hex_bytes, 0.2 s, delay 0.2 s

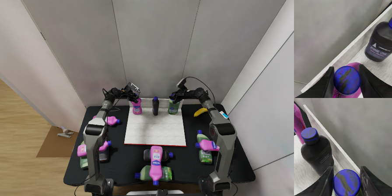R 167 746 653, -63 61 48, 61 0 79, 30. L -94 753 661, 54 68 51, 68 0 -73, 30. Camera 975, -1 76 65, 100 2 0

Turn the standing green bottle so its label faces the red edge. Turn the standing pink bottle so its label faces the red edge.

7F77F980680B7FC818FFF7FC8077FD800800800FFF
